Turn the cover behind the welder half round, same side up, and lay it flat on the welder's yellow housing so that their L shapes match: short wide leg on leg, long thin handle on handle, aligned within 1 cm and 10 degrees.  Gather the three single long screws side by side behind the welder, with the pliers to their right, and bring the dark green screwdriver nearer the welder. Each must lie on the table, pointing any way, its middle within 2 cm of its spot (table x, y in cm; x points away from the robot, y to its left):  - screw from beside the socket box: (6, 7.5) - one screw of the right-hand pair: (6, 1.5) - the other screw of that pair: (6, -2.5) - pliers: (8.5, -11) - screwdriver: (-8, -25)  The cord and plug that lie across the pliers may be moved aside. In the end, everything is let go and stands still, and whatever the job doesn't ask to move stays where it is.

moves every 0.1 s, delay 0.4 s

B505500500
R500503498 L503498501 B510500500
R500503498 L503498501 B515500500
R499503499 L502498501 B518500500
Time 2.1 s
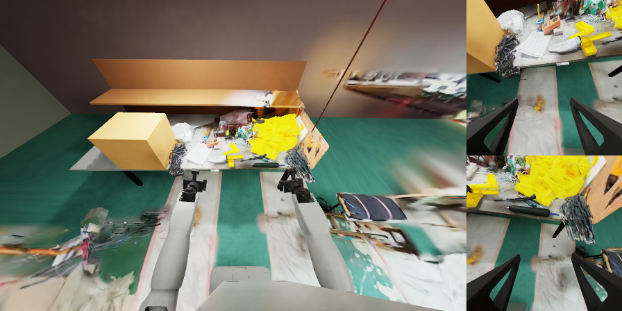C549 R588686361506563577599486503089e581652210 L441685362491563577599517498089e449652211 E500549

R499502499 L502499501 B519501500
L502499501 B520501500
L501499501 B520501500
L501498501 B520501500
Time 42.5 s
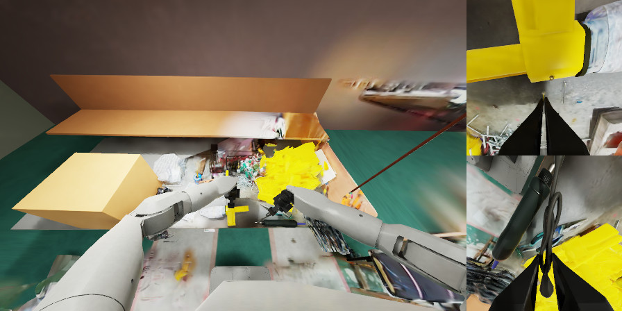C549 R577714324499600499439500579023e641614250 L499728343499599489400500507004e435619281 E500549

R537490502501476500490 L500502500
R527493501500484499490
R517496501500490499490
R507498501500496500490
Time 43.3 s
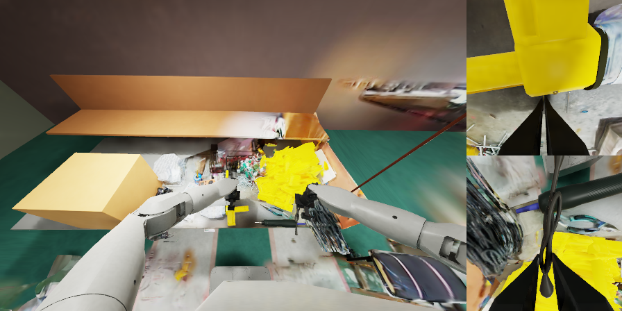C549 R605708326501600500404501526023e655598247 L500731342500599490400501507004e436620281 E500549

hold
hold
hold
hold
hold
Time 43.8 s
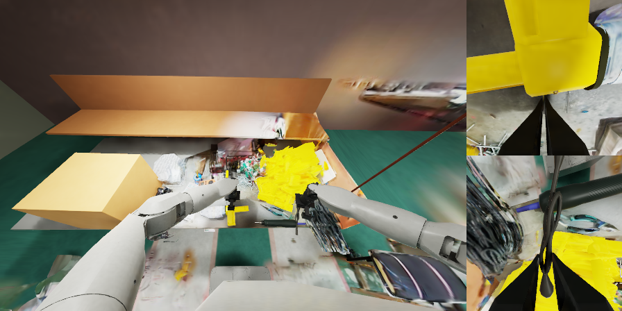C549 R605708326501600500403501526023e655598247 L500731342500599490400501507004e436620281 E500549

hold
L500500500500500500514
L500500500500500500513
L500486500500500500511
L501471500
L517464501502492499500
L525464509504484500500
L545468508505477500529
L560474502505473501529
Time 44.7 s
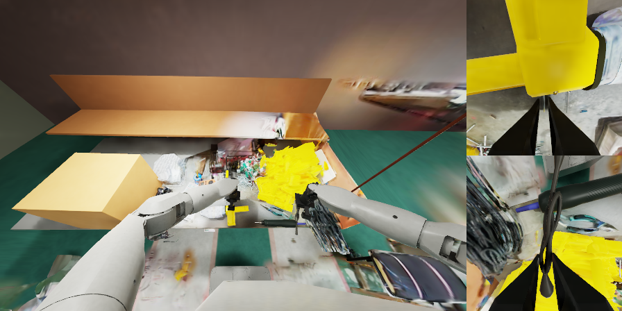C549 R605707326501600500403501526023e655598247 L501730341500599489400500508015e436619281 E500549

L577482493505471499517
L583491483503471499500
L577505474501471499500
L571513470499471499500
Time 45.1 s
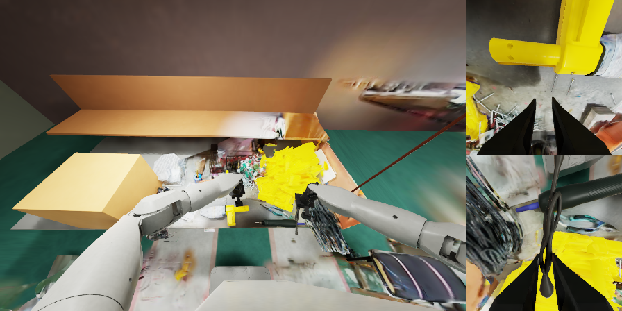C549 R604707326501600500403501526023e655598247 L509716346499600496402498480034e436619281 E500549

L561518470498474500500
L555518471498477500500
L540512479499484500500
L527507486499491499500
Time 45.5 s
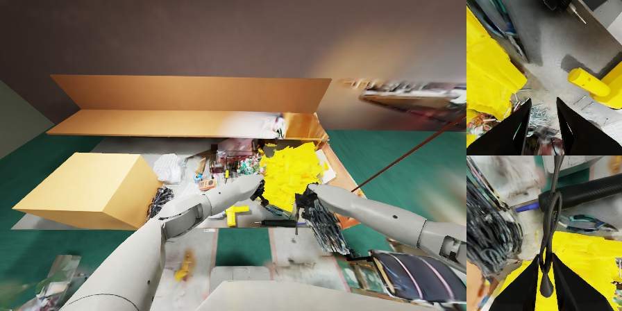C549 R605707326501600500403501526023e655598247 L539713341501600502419502441043e455625280 E500549

L512503494500496499500
L499503501
L495502502
L495500502
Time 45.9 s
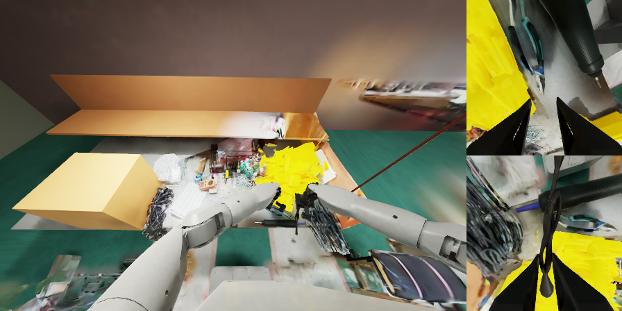C549 R605707326501600500403501526022e655598247 L559719331500600500438500421043e473630274 E500549

L496500502
L496501502
L497500502
hold
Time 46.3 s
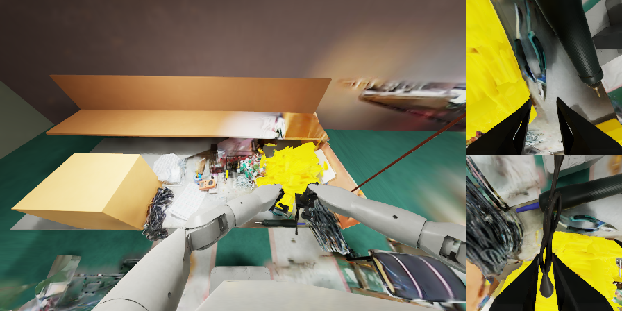C549 R604707326501600500403501526022e655598247 L561719331501600500440501420043e475630272 E500549

hold
hold
hold
hold
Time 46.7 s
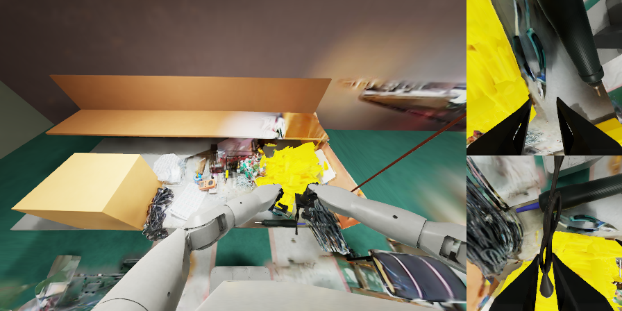C549 R604707326501600500403501526022e655598247 L560719331501600500441501419043e475630272 E500549

L501513501499501500500
L502525501499502500500
L501529500
L508524496499502500500
L510518494
L510512495
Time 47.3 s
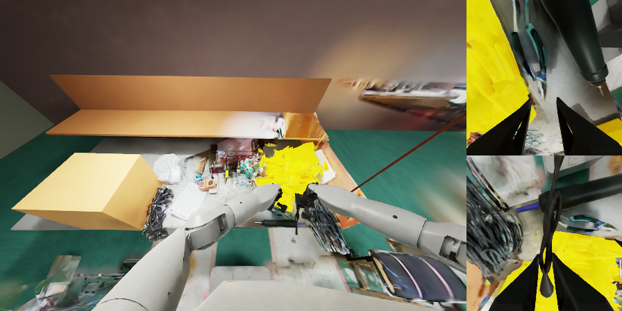C549 R604707326501600500403501526022e655598247 L558722333500600501440501420043e476630272 E500549

L505507496500501500460
L503503496500500500460
L503501497500500500472
L502501497500500500481
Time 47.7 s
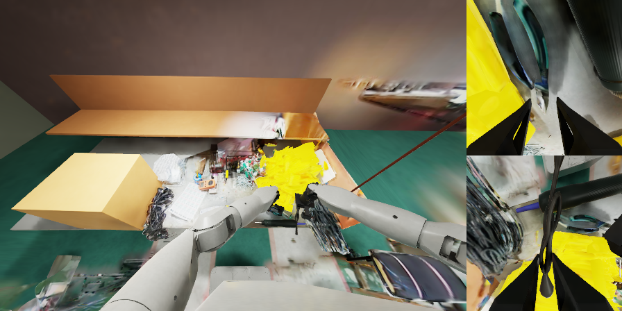C549 R604707326501600500403501526022e655598247 L559731333500600500439500420043e483630271 E500549

L503500497500500500481
L503500497499500500481
L502501497
L502500498
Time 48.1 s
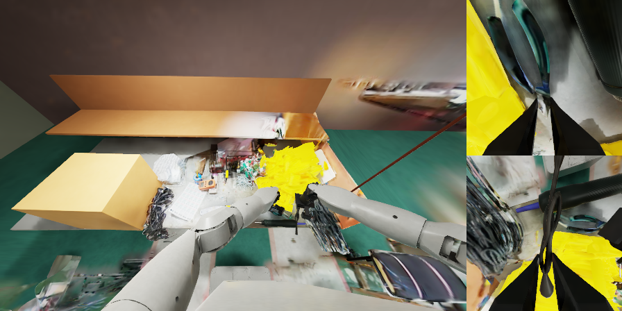C549 R604707326501600500403501526022e655598247 L559732333500600500439500421020e484630270 E500549

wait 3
L500488500
L499476501
R495501499500507500490 L489471508
R491502498500513500490 L474476515
R480504496499525501490 L451486527
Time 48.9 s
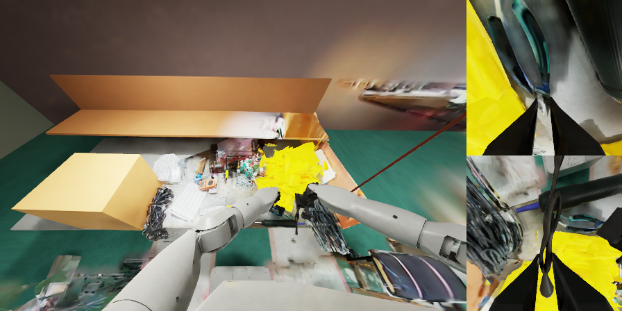C549 R604707326501600500403501526022e655598247 L560732332500600500439500421020e484630270 E500549

R472507493498534502490 L438493534
R466509491498539502490 L430497536
R464509490498541502490 L430498534
R465509490498541502490 L435497532
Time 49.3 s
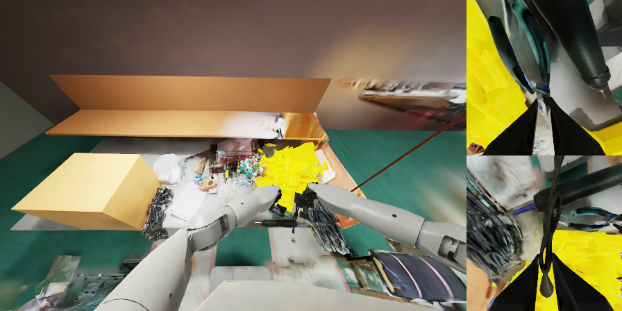C549 R603707326501600500408501540022e654600247 L558723331501600499437500422020e475631272 E500549

R466509490499541502490 L439495532
R469512490499537502490 L450499528502498500490
R471515489499532503490 L460502524
R477526490499525503490 L477513514
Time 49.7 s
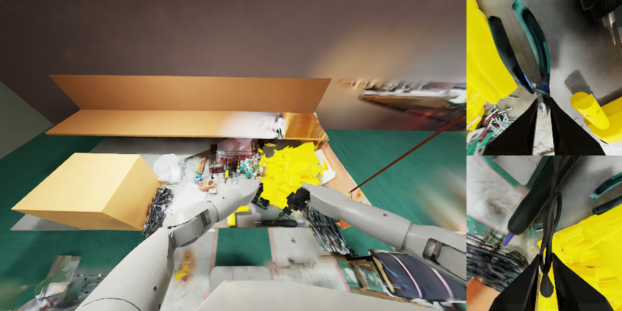C549 R591709325498600499444500583022e650607246 L532724342499600498439498421020e459629275 E500549

R481536491499520503490 L490521508
R488539492498513502490e475527488 L499518504
R491536491498508502490e478523490 L505511502
R494527494499503501490 L506504501
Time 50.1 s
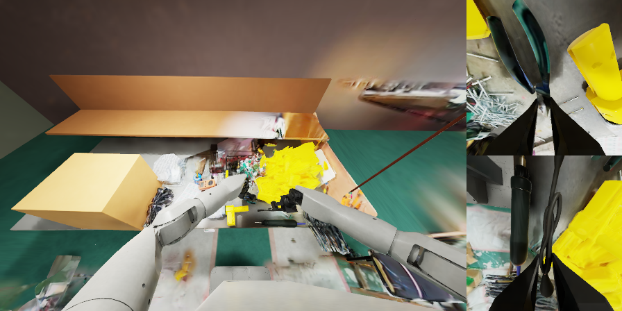C549 R580713323494600501491499600022e643616243 L514726351499600500440499420020e449628276 E500549

R497521497 L504500501
R500510500
R501503502 L499499502
L499499502
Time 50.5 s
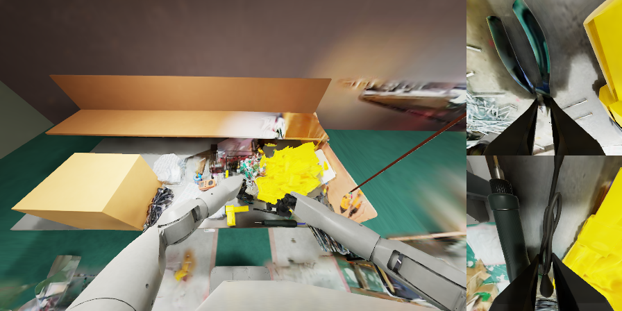C549 R575726321492600501508500600022e635624240 L512732353500600500440500420020e453628276 E500549

R502500501 L499499502
R502500502 L499499502
hold
hold
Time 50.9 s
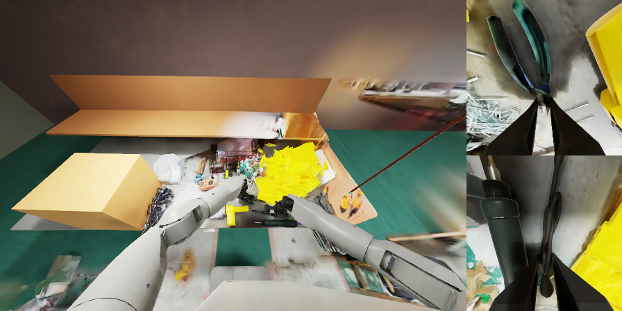C549 R574730320491600500508501600022e633627239 L513732352500600500440500420020e454628276 E500549

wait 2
R500499500500500500515 L500500501500500500521
R500499500500500500515 L500500500500500500521
R500486500500500500512 L500486500500500500519
R500473500 L501471500
R502463496 L491467500
R505461493501499498500 L477470504501501500500
R508476476500498495527 L452483505500502500485
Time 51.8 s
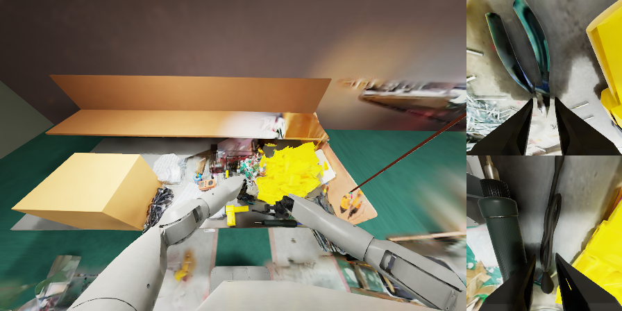C549 R574729320491600500508501600035e633626239 L513732352500600500440500420038e452628276 E500549

R510490463499497493527 L434496503500503501485
R508500463498497494516 L423504500500503501492
R505504469498497496500 L420505499500504502500
R503502486e501502489 L423505497500504501500
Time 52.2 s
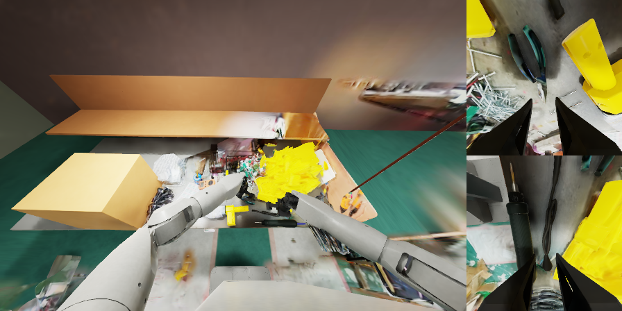C549 R574716319492600501507499600040e640621238 L512721351501600500437501422036e443626276 E500549

R501500496e498504492 L427504497500504501500
L433504496500504501500
R498502495 L438503496500504501500
R498501496 L457502497
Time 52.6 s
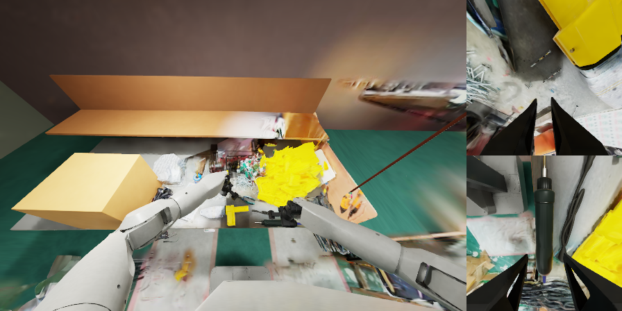C549 R577716307499600499503501600061e645618234 L484721352500600500433500425023e425623272 E500549

R498501497 L472502498
R499501498 L487502498
L500501498
L502501498
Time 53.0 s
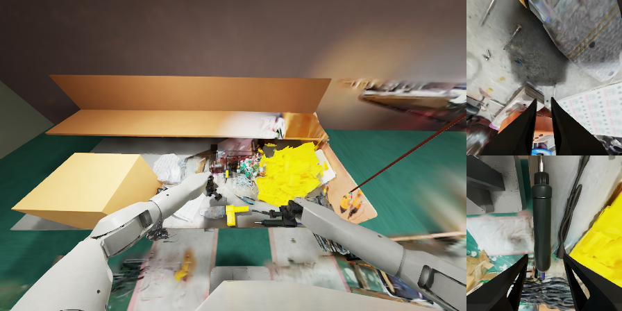C549 R578715308500600501504499600061e645619232 L460721352500600500430500429023e412619268 E500549

L502501498
L501501498
L502501498
L501501498
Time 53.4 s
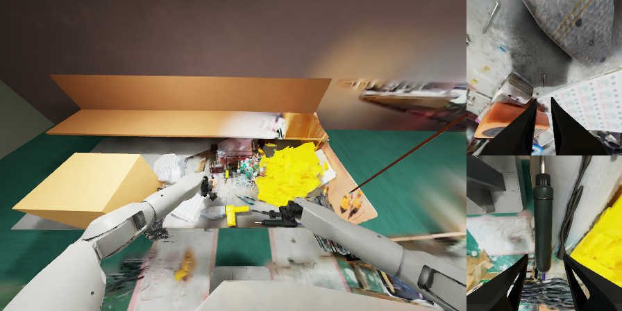C549 R578715307500600500504500600061e645619232 L454722352499600500430500429023e408617267 E500549

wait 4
R499510499
R499520498
R497529497 L504508493
R496531495 L507517486500501499500
R496524497 L506524489
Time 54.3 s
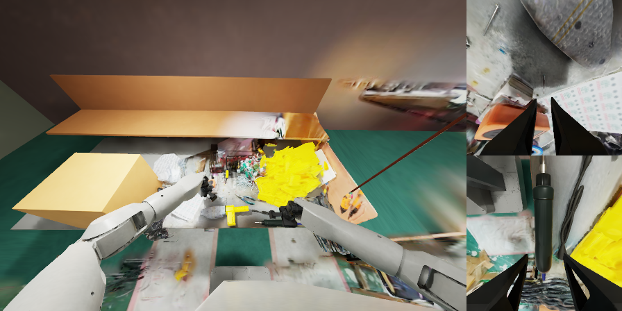C549 R578715307500600500504500600061e644619232 L454722351499600500430500429023e408618266 E500549

R497517499 L504527496
R499511501 L503521504
R500510502e492508496 L503513506
R500506501e494506496 L501506505
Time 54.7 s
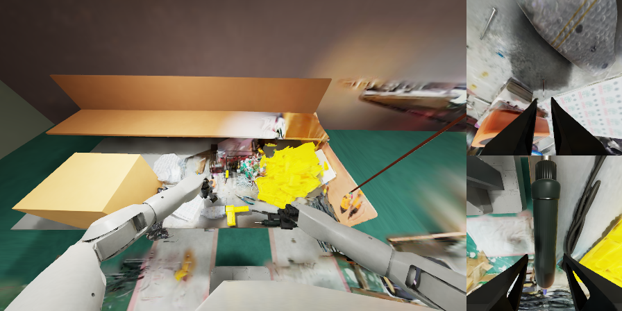C549 R578725306500600500504500600061e640623232 L455725349500600501429501430023e409619266 E500549

R498503498 L501501504
R498501497 L501500505
L501500504
L501500504
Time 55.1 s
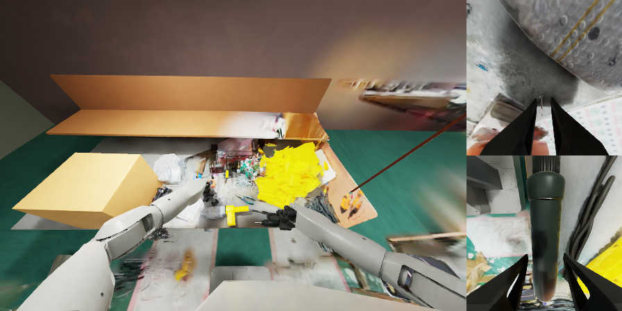C549 R578730307500600501503499600061e638625231 L456733348500600499428500430024e414622266 E500549

L501499504
L501499504
L501500504
L501500504
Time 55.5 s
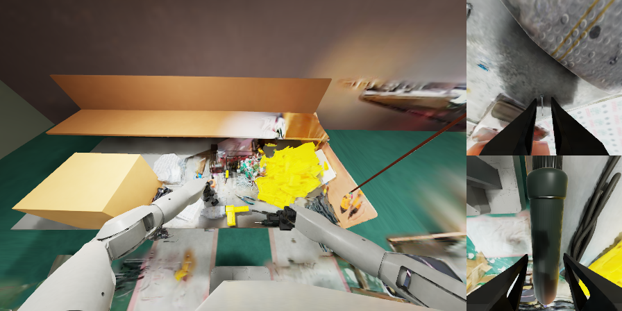C549 R578730307501600500503500600061e637626231 L456733348501600499428500430024e414622266 E500549

L501500504
L501500503
L501500503
L501500503
R500500501500500500467 L501499504501499500492
R500500501500500500467 L501499504501499500492
R500500500500500500479 L501499503501500500479
R500500500500500500488 L501499502501500500484
R500500500500500500488 L502499501
R500500500500500500488 L501500500
R498493499 L500489498499501500500
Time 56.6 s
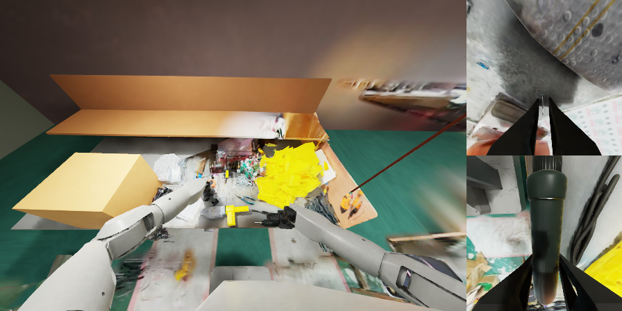C549 R578730307500600500503500600041e637626231 L456733349500600499429500430010e415622266 E500549

R497484500 L501479496499502500500
R483485500 L503479496499509500499
R472489504e487510502 L500485499500515501499
R465493508e479515504 L504491500500524501499
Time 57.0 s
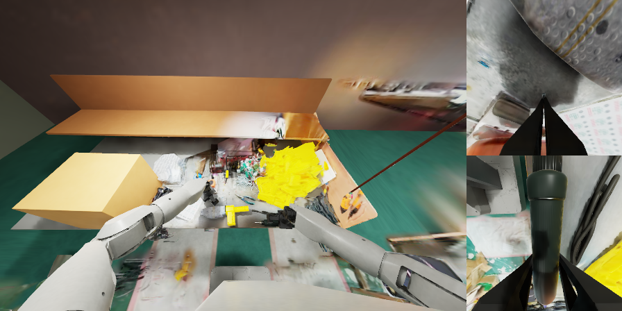C549 R577730306500600500503500600041e637626230 L456733349500600500429500430002e414621266 E500549

R455495506 L510495499500529501499
R461502502 L515495499501531500499
R476507504 L517494501501531500499
R493508507 L523493501501529500499
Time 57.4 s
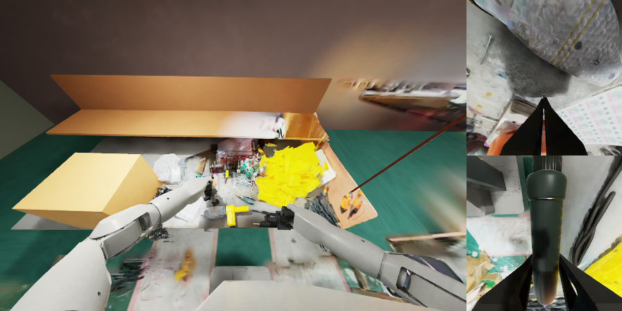C549 R573727305502600499503501600041e636627231 L460728347501600499418500443002e411619267 E500549

R502506508 L528493501501527501499
R504502508e493505495 L528498498501519500499
R503500507e493506493 L524503497500512500499
R503500504 L512509495500505500499
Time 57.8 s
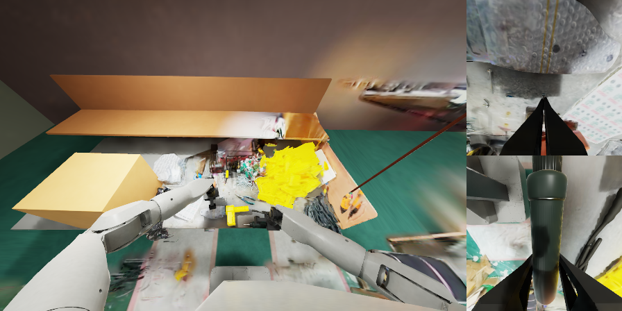C549 R558730304499600498503502600041e627633232 L465728345500600499402500482002e412617270 E500549

R498501496 L503513494
R498500498 L496512496e503501501
R498499499 L495511495e503500501
R498499499 L495506497
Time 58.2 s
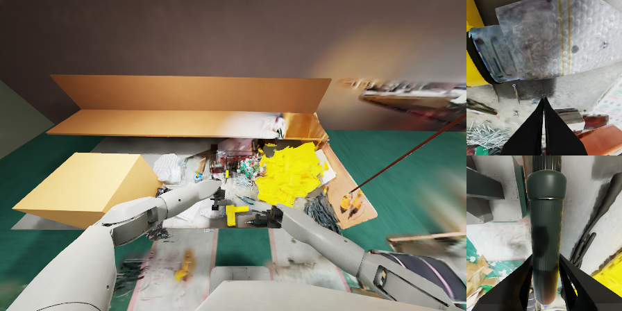C549 R561730307500600500503500600041e626634231 L476728344501600500400501507002e415616274 E500549

Re496503496 L496501501
Re496503496 L498499502
L498499502
L498499502
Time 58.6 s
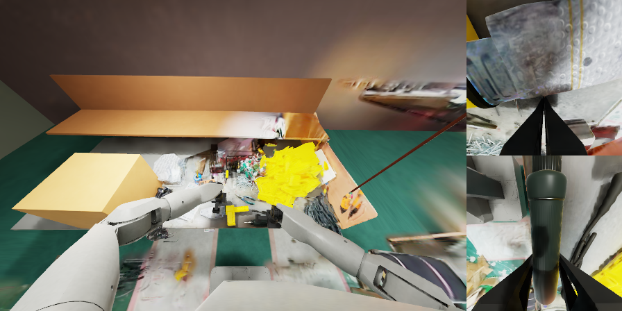C549 R561730307500600500503500600041e626634231 L477733341500600500400501508002e417617274 E500549

L498499501
hold
hold
R501500501500500500522 L499500500500500500515
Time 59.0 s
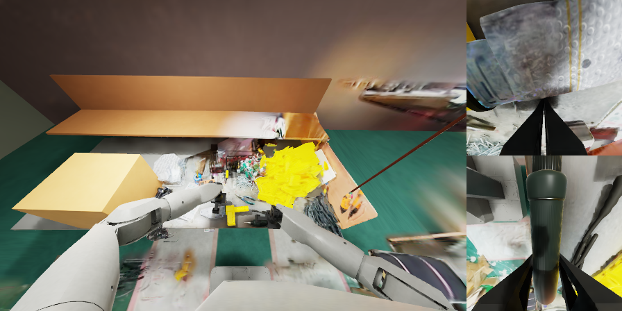C549 R560730306500600500503500600041e625635229 L476733341500600500400500508002e417617274 E500549

R501500501500500500522 L499500500500500500515
R501489501500500500517 L499489500500500500513
R501478501 L499479500
R500461501 L501461503
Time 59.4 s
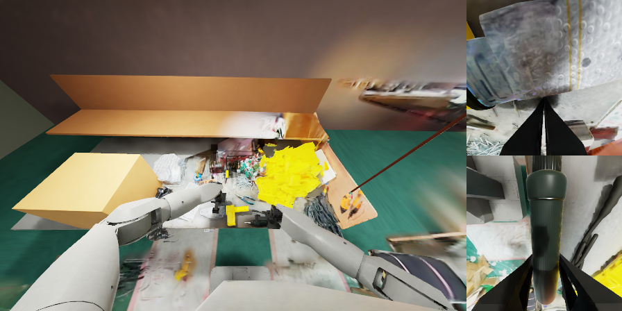C549 R560730306500600500503500600043e625635230 L476733342500600500400500508003e417617274 E500549

R505450503e517489498 L496450507
R507450505e515490497 L495450510500500500525
R504458504 L495457511501500500525
R501475497 L497473506500501500514
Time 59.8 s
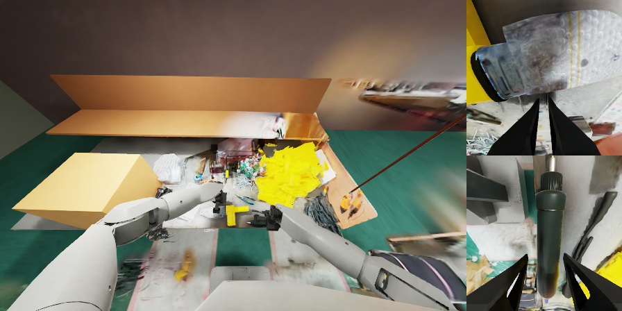C549 R557725305498600499502502600061e626634230 L478729341500600499400500508015e415615274 E500549

R502484498 L497483503e492486507
R503493501e498502496 L498493500e496490506
R503497502e496504495 L497497501
L499497503
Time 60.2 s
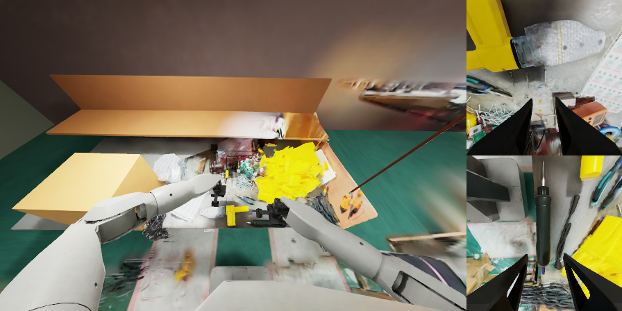C549 R558706307498600500502500600061e632630230 L477711345501600500400501507039e408609275 E500549

R497503495 L499499501
R498503496
hold
hold
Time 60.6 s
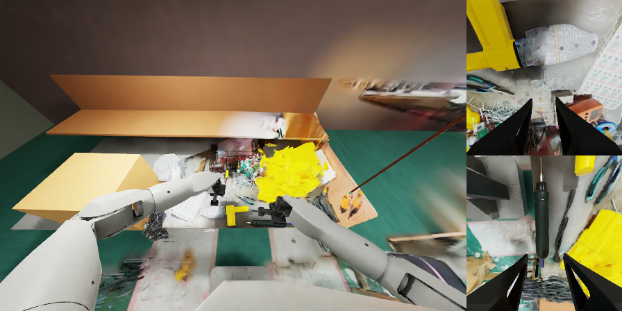C549 R561703308500600501504499600061e633630229 L477709344500600499400501508039e406606277 E500549

hold
hold
hold
hold
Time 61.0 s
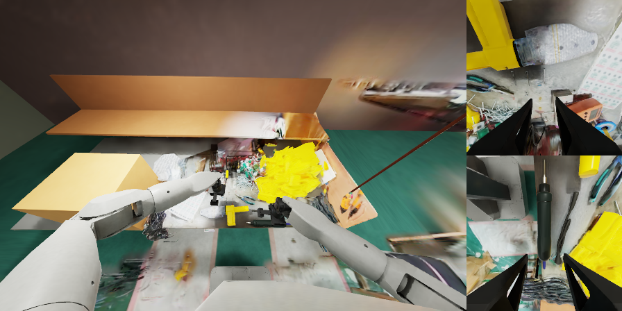C549 R560704307500600500503500600061e633630229 L476708344500600499400501508039e406606277 E500549

hold
hold
hold
hold
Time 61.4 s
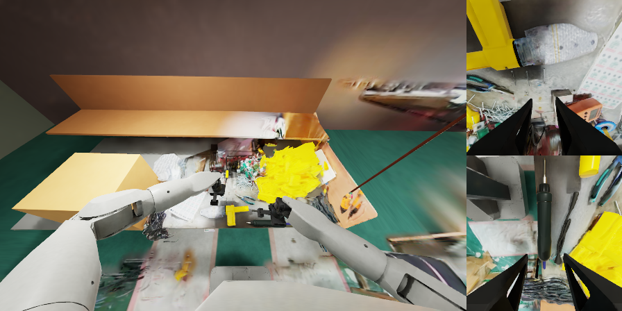C549 R560704307500600500503500600061e633630228 L476708344500600499400500508039e406606277 E500549

hold
hold
hold
hold
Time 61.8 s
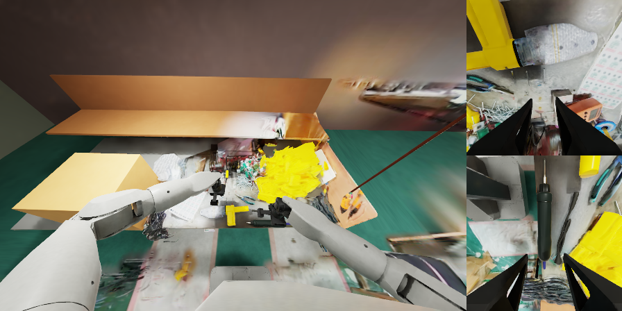C549 R560704307500600500503500600061e633630228 L476708344500600499400500508039e406606277 E500549

done
